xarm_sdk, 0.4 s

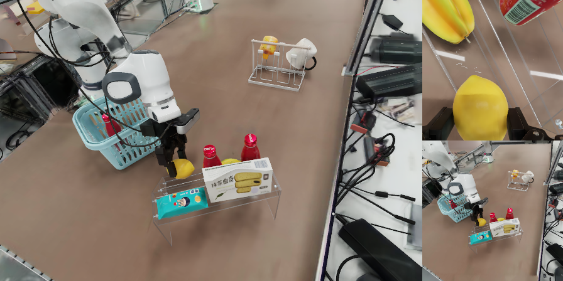R 532 -265 73, 25 -32 -92, 9 -93 35, 58. Camera 876 -620 727, -33 57 -75, 91 39 -11
arm.set_servo_cartesian([531.9, -264.6, 72.5, 159.3, -11.6, 10.1])
arm.set_gripper_position(780)

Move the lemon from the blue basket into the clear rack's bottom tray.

arm.set_servo_cartesian([550.6, -272.4, 48.0, 159.1, -12.9, 9.8])
arm.set_gripper_position(260)
